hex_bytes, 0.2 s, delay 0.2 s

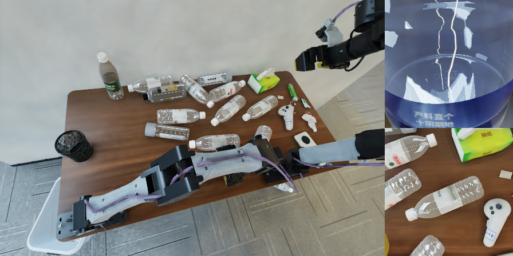R 452 365 470, -12 88 47, 97 1 24, 94. L 205 637 193, -16 96 24, 31 28 -91, 85. Camera 687, 12 87 48, 99 -13 0

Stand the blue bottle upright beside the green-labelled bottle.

8008008008008008000008008008007FD7FC7F52C3
